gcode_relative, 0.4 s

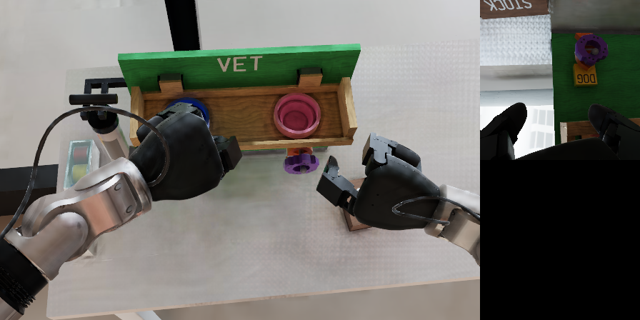R 320 -126 182, 83 7 -55, -5 100 5, 65, tips -15 43 130, -17 119 128, -47 42 59. L 333 97 229, 62 9 -78, 12 -99 -3, 57, tips 11 51 126, 12 118 134, 45 42 55. Camera 51 56 776, 43 -4 -90, -10 -100 0

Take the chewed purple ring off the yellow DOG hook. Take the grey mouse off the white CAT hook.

T1 G91 G1 X3.5 Y41.7 Z-64.8 A0.7 B-9.2 C-3.8 S71.9
T2 G91 G1 X-8.9 Y15.8 Z-83.9 A1.7 B-15.9 C-7.3 S53.5
